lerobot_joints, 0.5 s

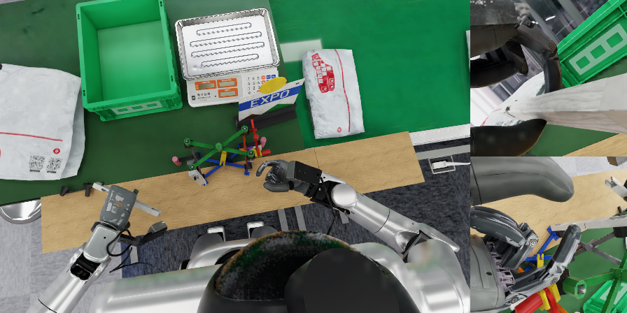R joints -11 -35 48 -111 -26 10 -1, 253 -75 259, -38 92 1, 85 36 -39, 25, tips 66 139 105, 67 143 131, 26 100 80, 23 99 84, 8 124 87. L joints 17 46 -25 -118 -77 -12 12, 255 312 124, 40 17 -90, -84 47 -28, 13, tips 37 -137 103, 22 -132 143, -11 -109 87, -17 -111 85, -26 -133 88. Camera 155 10 1008, 22 -3 -98, -13 -99 0
{"right_j1.pos": -10.5, "right_j2.pos": -35.4, "right_j3.pos": 47.7, "right_j4.pos": -111.4, "right_j5.pos": -26.4, "right_j6.pos": 10.2, "right_j7.pos": -1.1, "right_grip.pos": 24, "right_thumb_x.pos": 66.2, "right_thumb_y.pos": 138.5, "right_thumb_z.pos": 104.6, "right_index_x.pos": 67.1, "right_index_y.pos": 143.5, "right_index_z.pos": 131.4, "right_middle_x.pos": 26.1, "right_middle_y.pos": 100.4, "right_middle_z.pos": 80.5, "right_ring_x.pos": 22.5, "right_ring_y.pos": 98.8, "right_ring_z.pos": 84.0, "right_little_x.pos": 8.4, "right_little_y.pos": 124.1, "right_little_z.pos": 87.4, "left_j1.pos": 17.2, "left_j2.pos": 46.1, "left_j3.pos": -25.1, "left_j4.pos": -118.2, "left_j5.pos": -76.6, "left_j6.pos": -12.0, "left_j7.pos": 12.0, "left_grip.pos": 13, "left_thumb_x.pos": 37.1, "left_thumb_y.pos": -137.1, "left_thumb_z.pos": 102.9, "left_index_x.pos": 21.8, "left_index_y.pos": -132.4, "left_index_z.pos": 143.3, "left_middle_x.pos": -11.1, "left_middle_y.pos": -108.8, "left_middle_z.pos": 86.7, "left_ring_x.pos": -17.2, "left_ring_y.pos": -111.3, "left_ring_z.pos": 84.9, "left_little_x.pos": -26.2, "left_little_y.pos": -132.7, "left_little_z.pos": 88.1}

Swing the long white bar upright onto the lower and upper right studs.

{"right_j1.pos": -12.7, "right_j2.pos": -35.5, "right_j3.pos": 38.7, "right_j4.pos": -122.4, "right_j5.pos": -63.5, "right_j6.pos": -1.8, "right_j7.pos": 24.5, "right_grip.pos": 23, "right_thumb_x.pos": 66.2, "right_thumb_y.pos": 138.5, "right_thumb_z.pos": 104.6, "right_index_x.pos": 66.9, "right_index_y.pos": 142.8, "right_index_z.pos": 131.3, "right_middle_x.pos": 26.1, "right_middle_y.pos": 100.4, "right_middle_z.pos": 80.5, "right_ring_x.pos": 22.5, "right_ring_y.pos": 98.8, "right_ring_z.pos": 83.9, "right_little_x.pos": 8.3, "right_little_y.pos": 124.1, "right_little_z.pos": 87.4, "left_j1.pos": 1.3, "left_j2.pos": 54.7, "left_j3.pos": -34.6, "left_j4.pos": -124.3, "left_j5.pos": -81.8, "left_j6.pos": 0.9, "left_j7.pos": -5.9, "left_grip.pos": 0, "left_thumb_x.pos": 37.2, "left_thumb_y.pos": -137.1, "left_thumb_z.pos": 102.9, "left_index_x.pos": 21.8, "left_index_y.pos": -132.4, "left_index_z.pos": 143.3, "left_middle_x.pos": -11.1, "left_middle_y.pos": -108.8, "left_middle_z.pos": 86.6, "left_ring_x.pos": -17.2, "left_ring_y.pos": -111.3, "left_ring_z.pos": 84.9, "left_little_x.pos": -26.2, "left_little_y.pos": -132.7, "left_little_z.pos": 88.1}
